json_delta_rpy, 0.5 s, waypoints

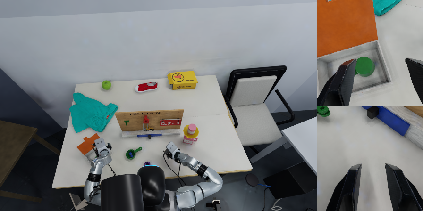R 302 -84 65, 58 57 -58, 71 -71 0, 29. L 327 307 114, 67 33 -67, 40 -92 -5, 60. Camera -82 -23 1177, 55 -2 -84, -5 -100 -1

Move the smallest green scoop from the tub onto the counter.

{"right": {"position": {"x": 0.0, "y": 0.2, "z": 0.0}}, "left": {"position": {"x": -22.3, "y": 19.8, "z": -37.2}, "rotation": {"roll": -6.3, "pitch": 8.3, "yaw": -4.8}, "grip": 0.76}}
